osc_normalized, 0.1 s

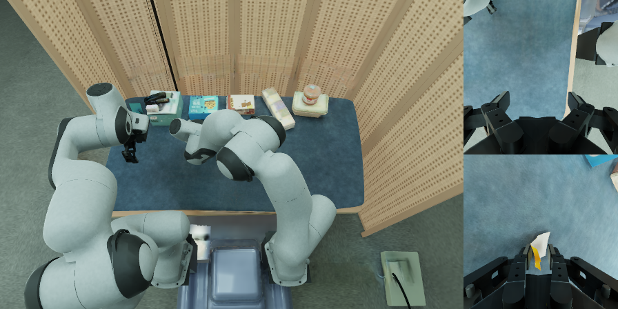R 513 90 36, 28 -38 -88, 50 -72 47, 25. L 309 351 314, -2 1 -100, -100 -2 2, 85. Camera -187 -15 1138, 50 0 -87, -1 -100 0

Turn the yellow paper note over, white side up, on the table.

[-0.018, 0.026, 0.015, 0.015, 0.011, 0.006, -0.56, 0.000, 0.000, 0.000, 0.000, 0.000, 0.000, -1.00]
